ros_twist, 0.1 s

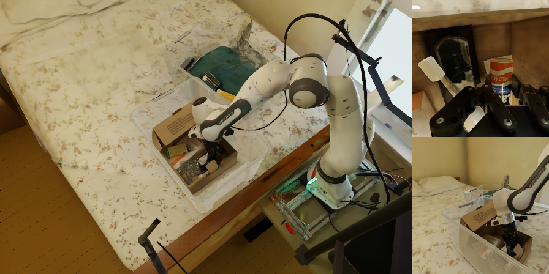R 352 362 -22, -44 3 -90, -90 4 44, 34. Camera -135 754 1262, 42 -29 -86, -56 -83 0

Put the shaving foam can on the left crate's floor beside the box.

twist: {linear: {x: 0.031, y: -0.008, z: 0.161}, angular: {x: -0.07, y: -0.40, z: -0.01}}
gripper: {position: 0.000}
